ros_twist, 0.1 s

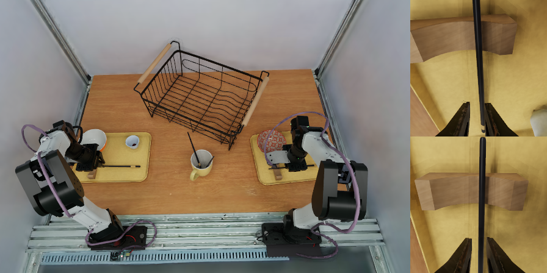R 241 -333 41, 1 -3 -100, 100 8 1, 14. L 260 395 54, 7 -24 -97, 99 -7 9, 14. Camera -130 -22 951, 49 1 -87, -2 -100 -2

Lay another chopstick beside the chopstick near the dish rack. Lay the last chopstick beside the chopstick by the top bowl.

right_twist: {linear: {x: -0.013, y: 0.061, z: 0.065}, angular: {x: 0.48, y: -0.06, z: -0.01}}
right_gripper: {position: 0.014}
left_twist: {linear: {x: -0.026, y: -0.091, z: 0.064}, angular: {x: 0.21, y: -0.44, z: -0.45}}
left_gripper: {position: 0.014}
